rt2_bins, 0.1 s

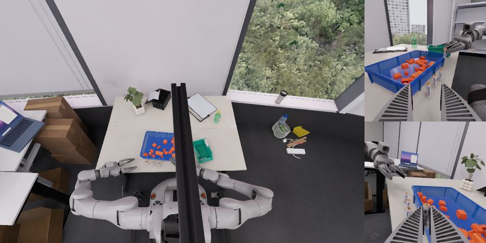R 430 52 110, 44 87 -22, 89 -41 18, 12. L 412 342 97, 40 -88 -27, -91 -41 0, 59. Camera -92 4 1378, 57 -2 -82, -1 -100 2

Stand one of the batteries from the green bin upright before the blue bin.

0 123 136 121 140 130 121 244 128 128 128 128 128 128 129
